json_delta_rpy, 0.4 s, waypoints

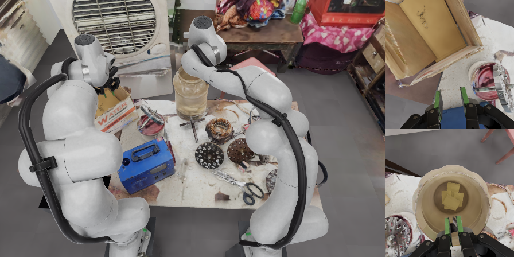R 716 45 367, 31 9 -95, 26 -96 -1, 12. L 563 441 335, 16 7 -98, 42 -91 0, 34. Camera -173 37 1170, 55 0 -83, 3 -100 2

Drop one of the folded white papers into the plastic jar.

{"right": {"position": {"x": 9.4, "y": 0.1, "z": -0.6}, "rotation": {"roll": 0.1, "pitch": -1.1, "yaw": -0.5}, "grip": 0.00}, "left": {"rotation": {"roll": 0.0, "pitch": 0.1, "yaw": 0.0}, "grip": 0.39}}
